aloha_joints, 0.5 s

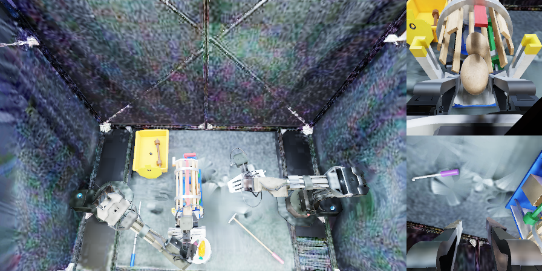R joints 2 -13 13 -19 84 73, 54 -154 240, 33 11 -94, -35 94 -1, 30. L joints -32 29 -10 44 105 -128, -76 74 149, 83 5 -56, 5 -100 -1, 40. Camera -225 -6 1236, 45 2 -89, 2 -100 -1
[-0.566, 0.508, -0.171, 0.773, 1.840, -2.227, 0.61, 0.034, -0.226, 0.230, -0.340, 1.462, 1.281, 0.46]

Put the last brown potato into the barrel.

[-0.531, 0.459, -0.141, 0.789, 1.816, -2.220, 0.00, 0.034, -0.226, 0.230, -0.340, 1.462, 1.281, 0.47]
